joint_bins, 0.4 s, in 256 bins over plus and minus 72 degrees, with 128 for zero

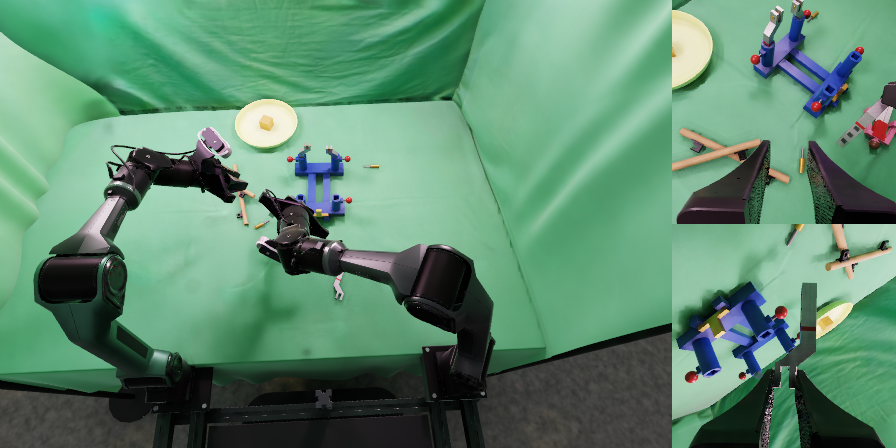R joints 61 109 -76 -66 49 -41, 340 36 147, 79 8 -61, 31 80 51, 17. L joints 1 102 -74 -52 55 75, 400 165 155, 30 -61 -73, -81 -57 14, 31. Camera -89 -36 883, 45 -2 -89, -3 -100 1

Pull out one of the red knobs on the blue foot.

122 131 122 121 132 83 5 120 152 125 108 135 158 77
